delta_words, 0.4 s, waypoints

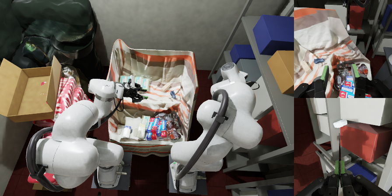R 633 988 575, 56 82 -12, 82 -57 -6, 5. L -8 910 565, 90 43 11, 12 0 -99, 50. Camera 1240, 0 86 51, 100 0 0

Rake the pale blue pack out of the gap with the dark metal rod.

R left 61 up 57 near 27 tipnear 4 cw 1 tipleft 8 close 5 L close 1
